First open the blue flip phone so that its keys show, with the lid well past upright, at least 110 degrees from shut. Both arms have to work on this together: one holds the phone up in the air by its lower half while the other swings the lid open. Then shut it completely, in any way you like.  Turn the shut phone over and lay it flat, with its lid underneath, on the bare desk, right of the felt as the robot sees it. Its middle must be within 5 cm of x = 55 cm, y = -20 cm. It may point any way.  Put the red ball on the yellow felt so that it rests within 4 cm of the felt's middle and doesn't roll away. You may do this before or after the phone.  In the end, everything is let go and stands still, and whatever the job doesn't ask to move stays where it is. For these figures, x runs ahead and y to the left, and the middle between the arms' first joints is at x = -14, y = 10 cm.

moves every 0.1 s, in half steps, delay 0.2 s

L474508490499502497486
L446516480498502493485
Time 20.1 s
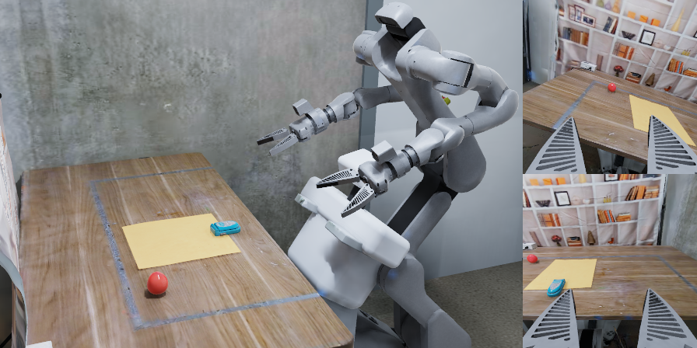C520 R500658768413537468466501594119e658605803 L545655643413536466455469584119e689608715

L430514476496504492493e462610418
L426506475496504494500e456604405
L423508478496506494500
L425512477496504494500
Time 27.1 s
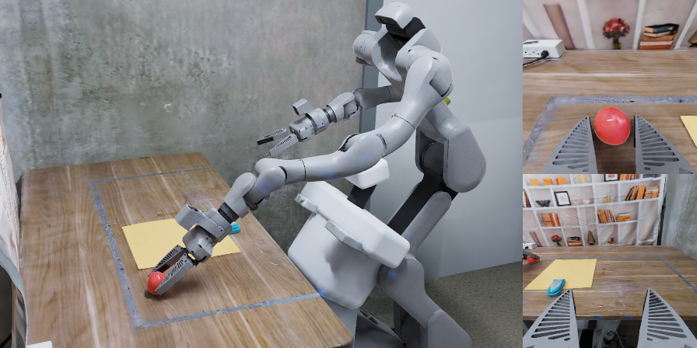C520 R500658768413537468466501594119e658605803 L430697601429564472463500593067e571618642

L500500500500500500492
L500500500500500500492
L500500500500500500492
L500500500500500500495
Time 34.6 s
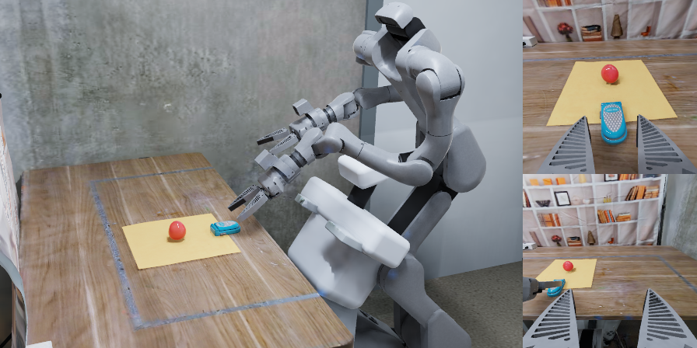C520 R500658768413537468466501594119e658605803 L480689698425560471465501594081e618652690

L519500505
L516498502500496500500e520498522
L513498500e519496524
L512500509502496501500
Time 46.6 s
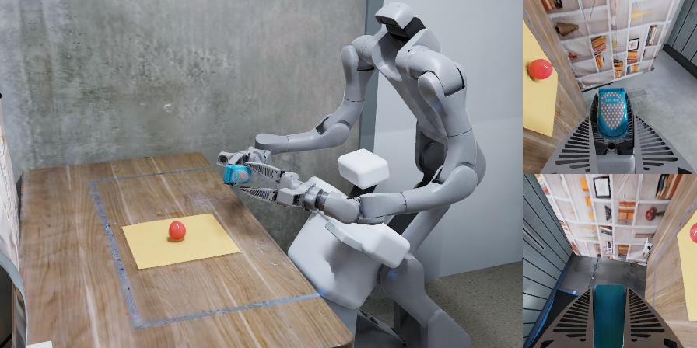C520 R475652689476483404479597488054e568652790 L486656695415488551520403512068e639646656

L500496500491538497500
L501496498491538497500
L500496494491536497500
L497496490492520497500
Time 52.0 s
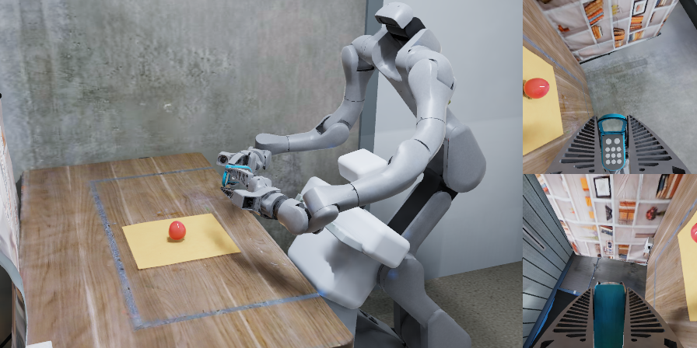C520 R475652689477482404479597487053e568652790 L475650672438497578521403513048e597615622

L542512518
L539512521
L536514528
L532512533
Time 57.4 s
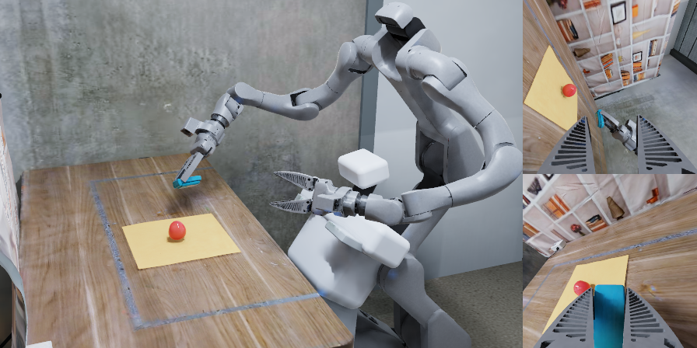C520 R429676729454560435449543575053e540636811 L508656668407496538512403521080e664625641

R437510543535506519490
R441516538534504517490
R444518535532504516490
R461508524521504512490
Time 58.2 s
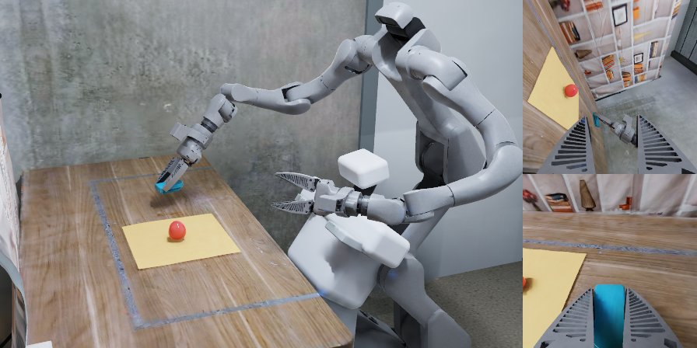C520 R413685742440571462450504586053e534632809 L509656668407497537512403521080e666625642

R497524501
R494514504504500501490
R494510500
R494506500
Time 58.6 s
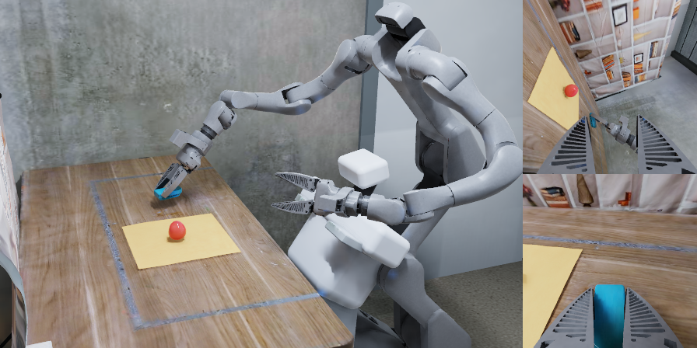C520 R412691742440571463450502586053e535632810 L509656668407497537512403521080e666625642

R494506498
R496508499501500503490
R496508499
R496506499
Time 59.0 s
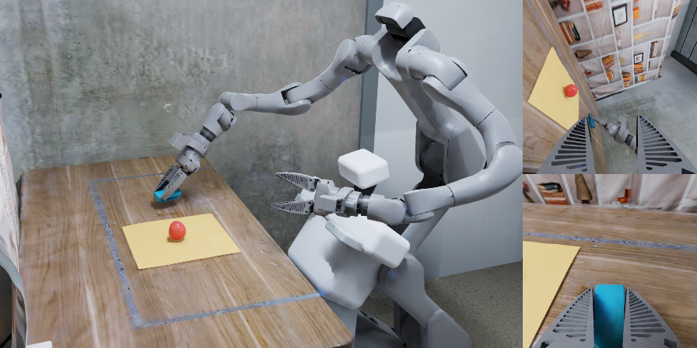C520 R412692743439571464450501586053e535632809 L509656668407497537512403521080e666625642

R498506499
hold
hold
hold
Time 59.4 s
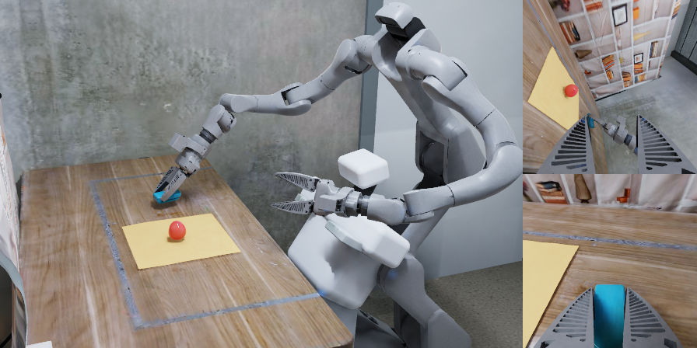C520 R411693743439571464450500586053e535632809 L509656668407497537512403521080e666625642

hold
R501504498
R501508498
R501512498
R500512500
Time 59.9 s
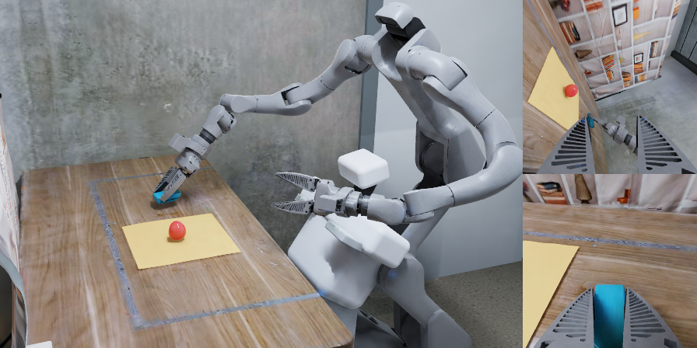C520 R411694743439570464450500586053e535633809 L509656668407497537512403521080e666625642

R502510501
R502510501
R502512501
R500512500
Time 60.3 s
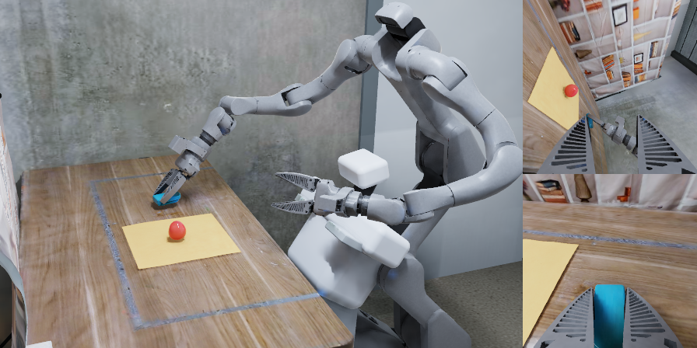C520 R411695743439570464450500586053e535633809 L509656668407497537512403521080e666625642

R500512500
R501512498
R501510498
R502512501
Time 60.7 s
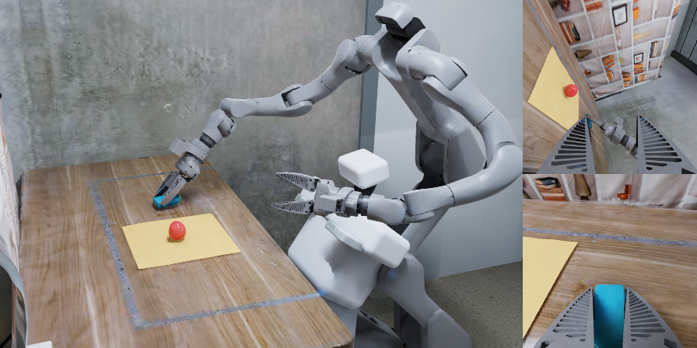C520 R411698743439570464450500586053e536633808 L509656668407497537512403521080e666625642

R502512501
R504516501
R506520502
R500500500500500500490
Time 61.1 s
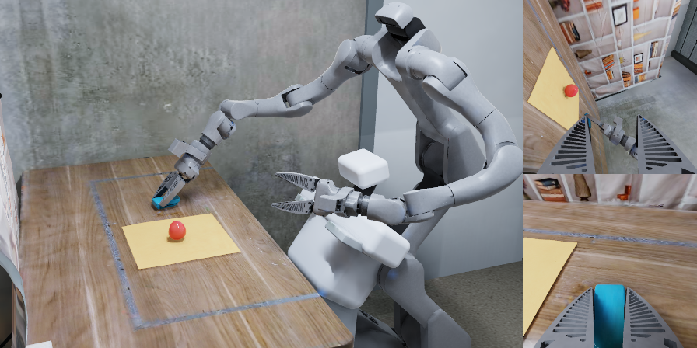C520 R410698742438569464450500586053e536634808 L509656668407497537512403521080e666625642

R500500500
hold
R502504501
R502504501500500500528
R502504501500500500528
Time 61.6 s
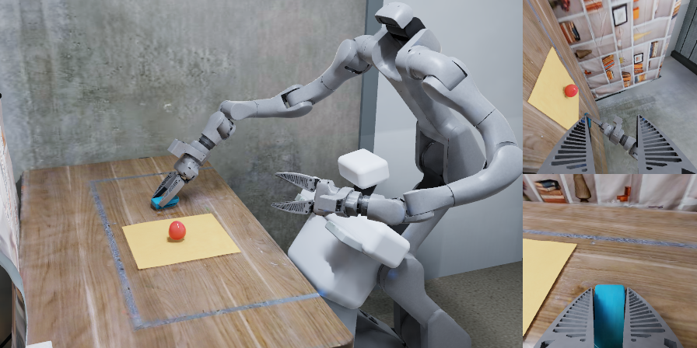C520 R410698742438569464450500587053e536634808 L509656668407497537512403521080e666625642

R502502501500500500520
hold
hold
hold
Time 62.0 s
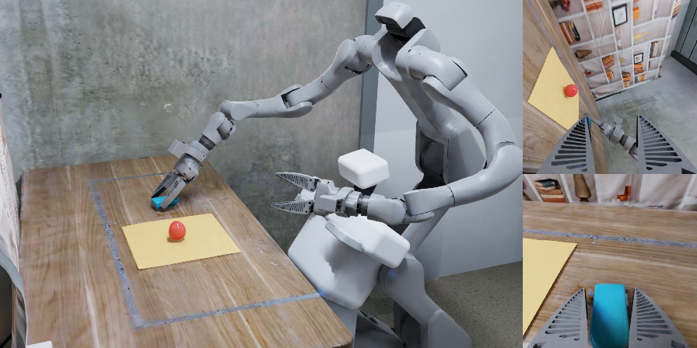C520 R410698742438569464450500586079e536633809 L509656668407497537512403521080e666625642

hold
R505466504
R511434506
R512418509
R514422509
R514420509
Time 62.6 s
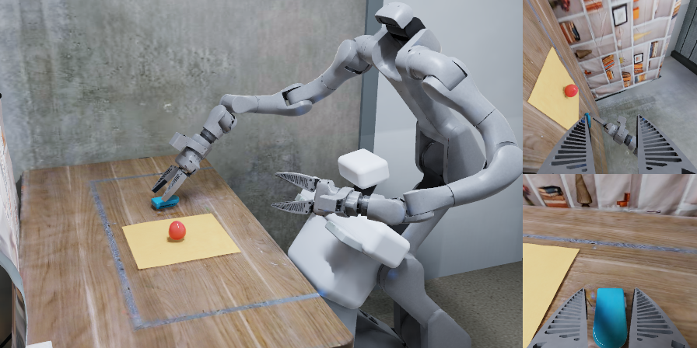C520 R412686743438569464450500587079e535632811 L509656668407497537512403521080e666625642

R512420509
R507450505
R500478500
R500494500
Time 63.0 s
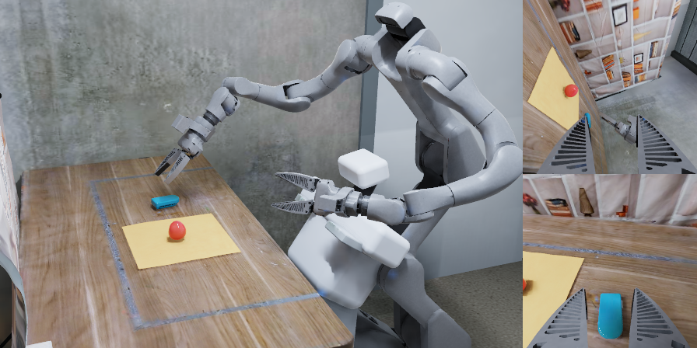C520 R414675744438569464450500586079e534630812 L509656668407497537512403521080e666625642

R498494499
R498494499
R498494499
R498494499
R498496499
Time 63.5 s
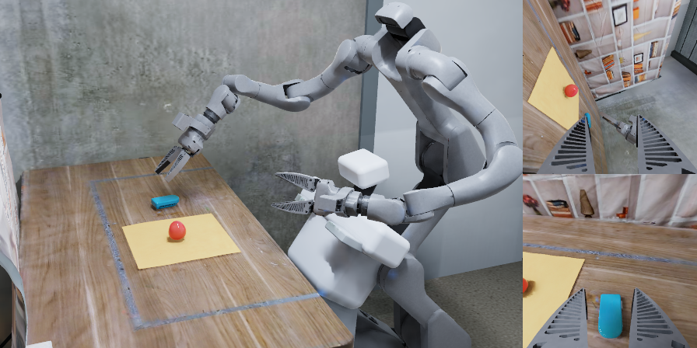C520 R414675744438569464450500586079e533630812 L509656668407497537512403521080e666625642

hold
hold
hold
hold
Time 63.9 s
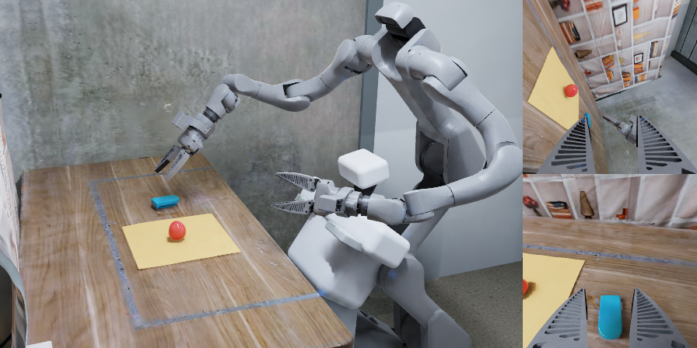C520 R414674744438569464450500586079e533630812 L509656668407497537512403521080e666625642

hold
hold
hold
hold
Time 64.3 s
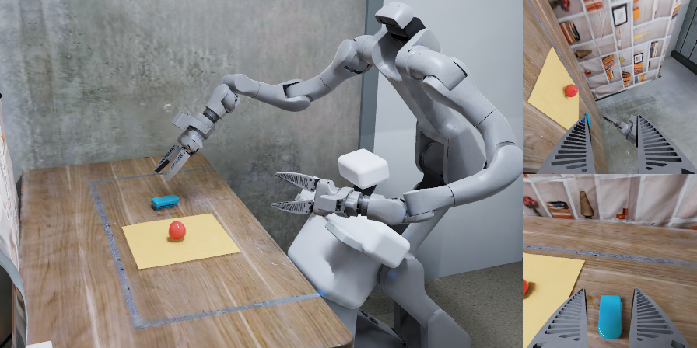C520 R414674744438569464450500586079e533630812 L509656668407497537512403521080e666625642

hold
hold
hold
hold
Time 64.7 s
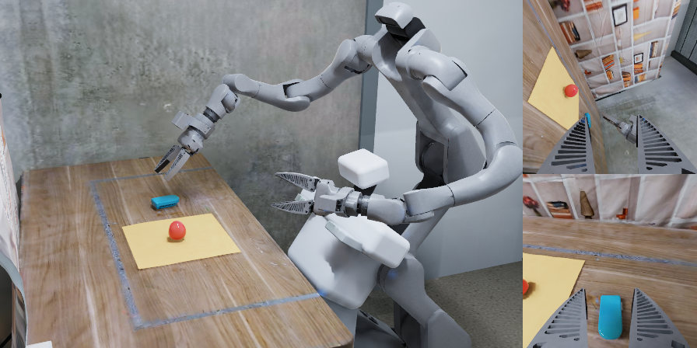C520 R414674744438569464450500586079e533630812 L509656668407497537512403521080e666625642

hold
hold
hold
hold
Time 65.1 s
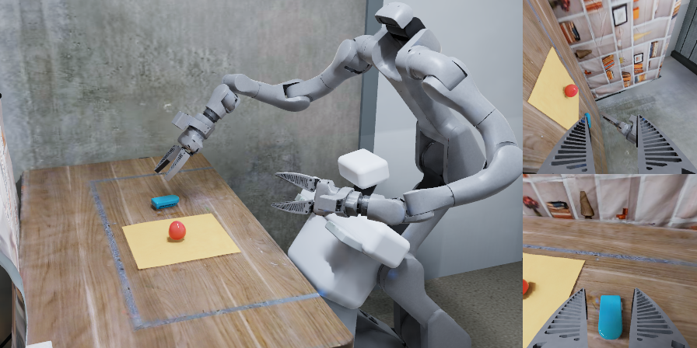C520 R414674744438569464450500586079e533630812 L509656668407497537512403521080e666625642

done
